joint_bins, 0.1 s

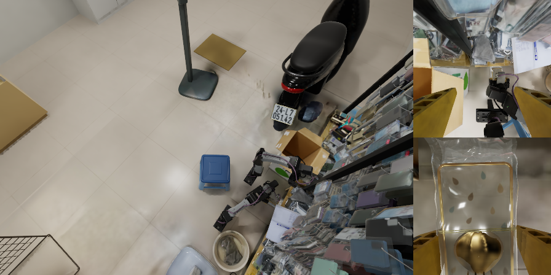R joints 69 141 87 -28 23 64, 225 165 -90, 42 -2 -91, 4 -100 4, 94. L joints 13 77 97 -84 5 11, 270 278 312, 45 1 -89, 1 -100 0, 94. Camera -58 -395 1801, -25 34 -91, 80 60 0

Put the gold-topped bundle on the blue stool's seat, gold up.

128 128 128 128 128 128 252 128 128 128 128 128 128 255
